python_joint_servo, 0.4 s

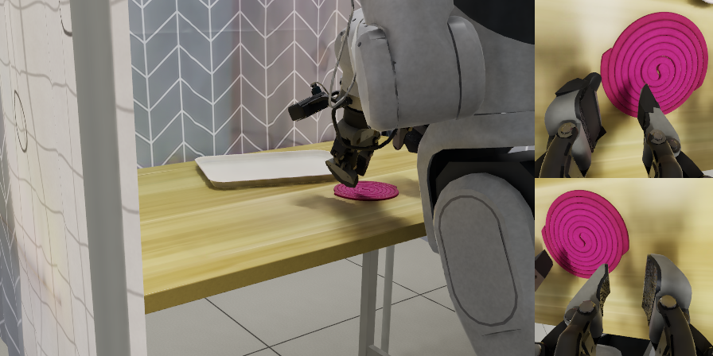R joints -114 -96 71 -133 -97 17 81, 243 -95 77, 33 19 -92, -8 -97 -23, 29. L joints 105 -85 -53 -120 86 41 -65, 239 33 44, 37 -19 -91, 12 -96 25, 28. Camera -545 736 313, 80 -54 -26, -56 -83 0
right.servo_j([-1.986, -1.680, 1.243, -2.315, -1.687, 0.302, 1.406])
right.gripper.move(0.029)
left.servo_j([1.835, -1.492, -0.923, -2.088, 1.502, 0.717, -1.139])
left.gripper.move(0.028)

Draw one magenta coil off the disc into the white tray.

right.servo_j([-1.983, -1.684, 1.241, -2.277, -1.681, 0.300, 1.373])
right.gripper.move(0.028)
left.servo_j([1.871, -1.391, -0.937, -2.088, 1.415, 0.464, -0.901])
